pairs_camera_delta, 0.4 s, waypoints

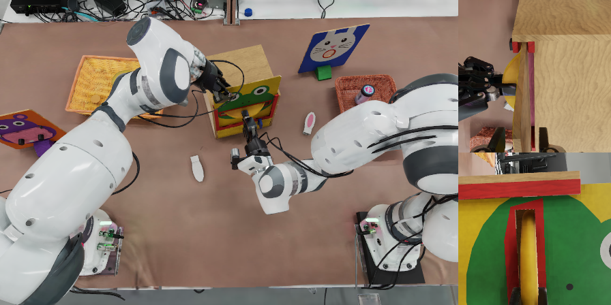R 56 -131 953, -26 -90 35, -1 -36 -93, 15. L -1 -190 841, 51 17 84, -26 -90 34, 30. Camera 1034, -1 -35 -94

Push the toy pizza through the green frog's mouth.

R: position x=-1 y=-8 z=+6 rotation rx=+0.7 ry=-0.4 rz=+0.5 grip=-14 | L: position x=+0 y=+0 z=+0 rotation rx=-0.1 ry=-0.4 rz=-0.2 grip=+1
